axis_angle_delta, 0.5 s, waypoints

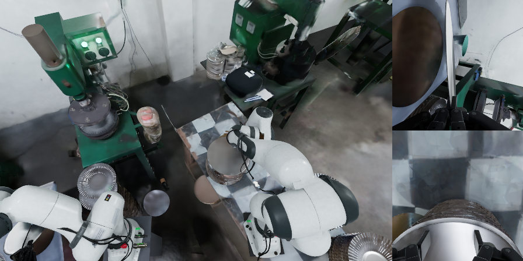R 373 -293 149, 2 6 -100, -91 -41 -4, 65. L -24 767 90, 93 14 -34, 31 21 93, 2. Camera -123 -8 1211, 51 -3 -86, -6 -100 0

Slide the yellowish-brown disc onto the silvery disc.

right position: -1.0 -0.2 -1.3; rotation: 0.30 0.54 0.78 1.3; gripper: 6.5
left position: -0.8 -0.2 -1.2; rotation: -0.88 0.28 -0.39 1.3; gripper: 0.0
